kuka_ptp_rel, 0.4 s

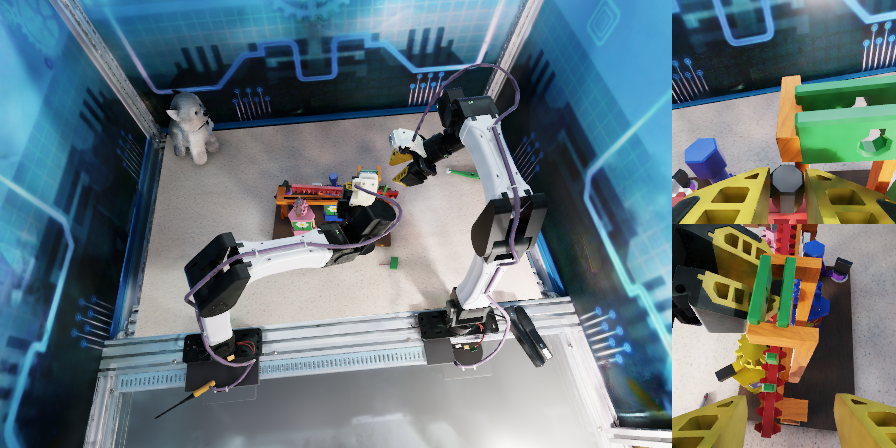R joints 2 102 103 -87 -48 -87, 325 -167 259, 1 75 -66, 100 1 2, 41. L joints -68 105 74 1 -61 -19, 313 -69 224, 97 -5 -24, -9 -99 -14, 15. Camera -185 9 982, 46 -2 -89, -9 -100 -2

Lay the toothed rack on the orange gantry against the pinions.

R: GRIP(42.1)
L: PTP_REL {A1 0.25, A2 -0.28, A3 -0.92, A4 0.67, A5 0.43, A6 -0.89}
L: GRIP(0.0)
